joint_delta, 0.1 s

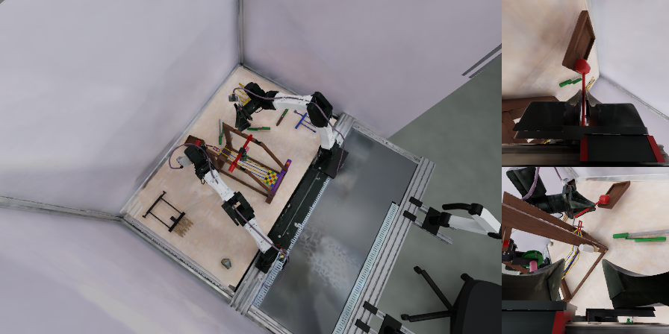R joints 4 116 88 -12 -56 11, 473 -123 173, 36 87 -34, 53 -49 -69, 79. L joints -18 137 114 -16 15 -86, 587 39 112, 63 -47 -62, 57 -25 78, 6. Camera 128 300 1298, 15 -24 -96, -84 -54 1

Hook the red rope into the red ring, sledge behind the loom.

R500500500500500500501 L502533543451505476494
